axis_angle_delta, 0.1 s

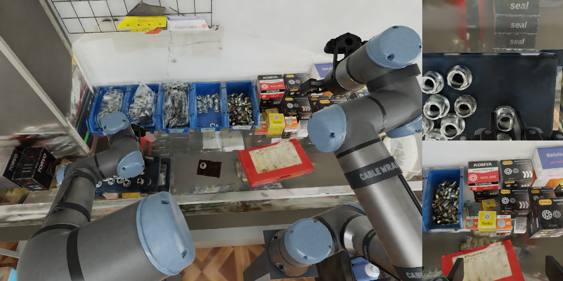R 371 -343 410, 47 -1 -88, -3 -100 0, 87. L 327 264 69, 0 -1 -100, -2 -100 1, 22. Camera -133 5 964, 54 -3 -84, -6 -100 -1

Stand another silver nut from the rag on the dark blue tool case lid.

left position: 0.0 0.0 -0.8; gripper: 0.4
